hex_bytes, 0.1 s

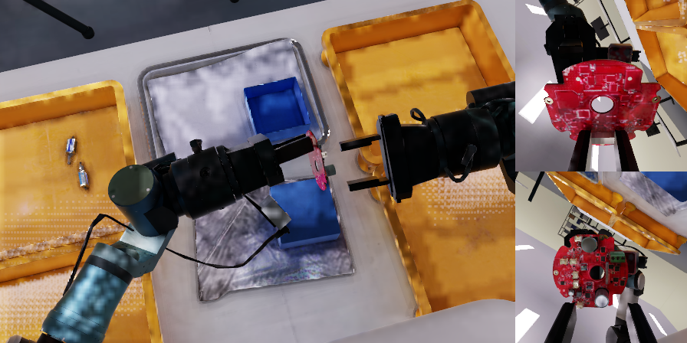R 135 638 251, -97 18 -15, 22 50 -84, 48. L 64 644 285, 93 -7 36, -13 86 50, 22. Camera 875, 0 94 35, 100 0 0

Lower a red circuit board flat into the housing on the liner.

8008008008008008006D4800800800800800800D4A
